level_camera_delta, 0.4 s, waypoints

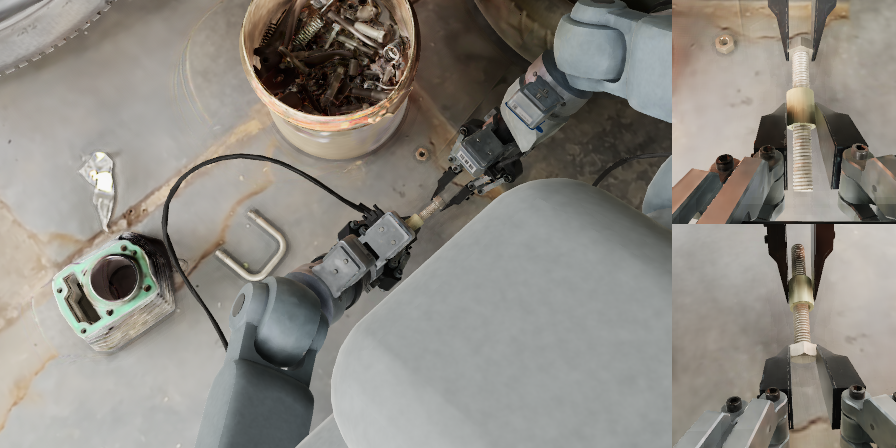R 134 1407 251, -53 70 -47, -66 0 75, 17. L 94 1405 218, 53 71 46, 66 0 -75, 17. Camera 1445, 0 99 16, 100 0 0

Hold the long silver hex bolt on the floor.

R500500500500500500483 L458500461500500500483
